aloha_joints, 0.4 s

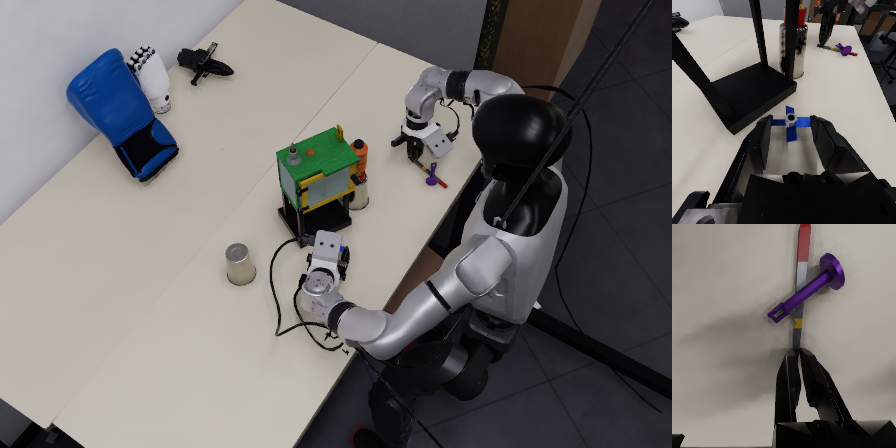R joints -68 -58 68 40 -29 -67 57, 276 -227 15, -8 3 -100, 31 95 1, 8. L joints -42 58 -62 20 -52 -16 -45, 298 92 37, 27 -87 -41, -95 -30 0, 42. Camera -96 729 1237, 29 -48 -83, -85 -52 0
[-0.728, 1.011, -1.076, 0.358, -0.912, -0.276, -0.779, 0.51, -1.185, -1.018, 1.180, 0.703, -0.513, -1.165, 1.000, 0.09]

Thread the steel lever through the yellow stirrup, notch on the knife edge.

[-0.725, 1.015, -1.066, 0.350, -0.920, -0.281, -0.768, 0.00, -1.174, -1.053, 1.172, 0.727, -0.581, -1.220, 0.921, 0.00]
